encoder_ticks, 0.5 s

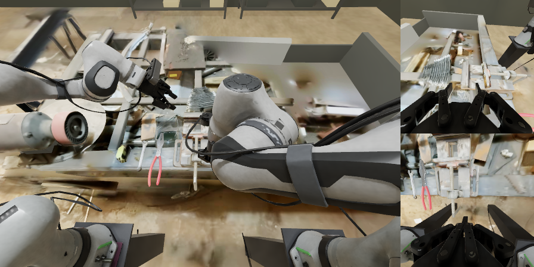R joints 56 -7 -5 -145 9 139 42, 268 -36 169, -8 8 -99, 2 -100 -8, 1. L joints 60 61 -76 -123 26 145 62, 558 138 168, -1 -70 -72, -100 -3 5, 65. Camera 66 2 715, 51 2 -86, 2 -100 -1
2685,1967,1990,393,2156,3626,2524,1,2728,2743,1182,647,2345,3703,2751,65

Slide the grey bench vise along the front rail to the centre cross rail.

2685,1967,1990,393,2156,3626,2524,1,2721,2747,1187,651,2344,3707,2753,65
